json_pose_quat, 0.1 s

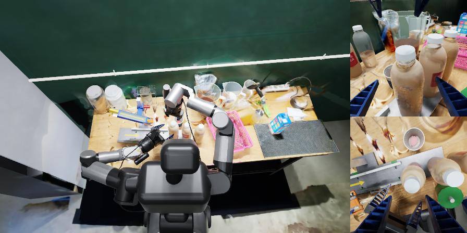R 427 6 302, 13 6 -99, -33 -94 -10, 55. L 389 44 196, 65 -73 -21, -74 -67 2, 96. Camera -181 -18 1344, 51 1 -86, -1 -100 -2
{"right": {"position": [0.427, 0.006, 0.302], "rotation": [0.040, -0.983, 0.168, -0.059], "gripper": 0.055}, "left": {"position": [0.389, 0.044, 0.196], "rotation": [0.262, 0.712, -0.311, 0.573], "gripper": 0.096}}

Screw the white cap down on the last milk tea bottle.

{"done": true}
